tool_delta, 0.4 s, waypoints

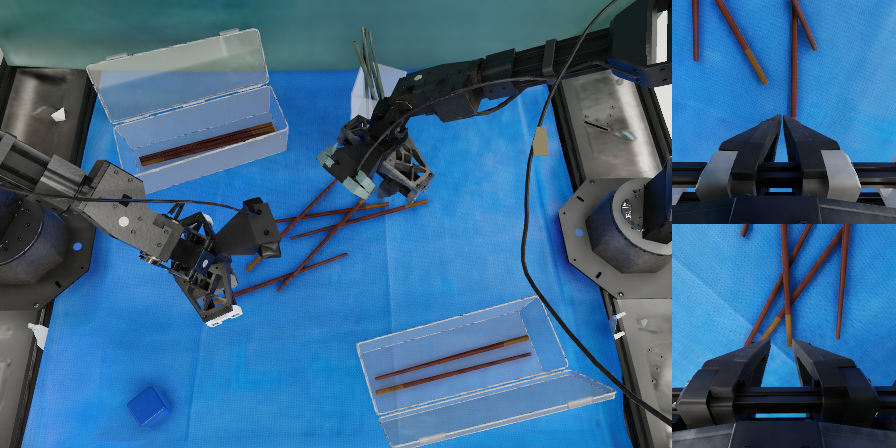R 68 749 407, -14 98 -11, -72 -3 69, 18. L -157 757 251, 18 98 9, 36 2 -93, 0. Camera 798, 1 91 42, 100 -1 0

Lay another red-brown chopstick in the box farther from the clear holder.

R497509516504500495501 L498516520499501499500
